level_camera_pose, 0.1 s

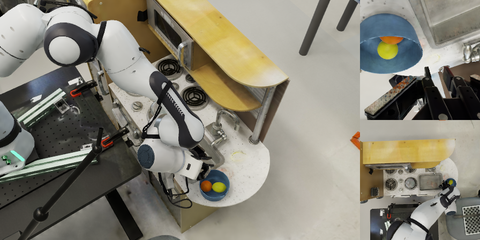R 104 1190 579, 59 75 31, -25 -19 95, 25. Camera 1363, 0 84 54, 100 0 0
R526798395559575531475481595025

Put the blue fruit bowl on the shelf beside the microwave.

R524797393567569525474490596026
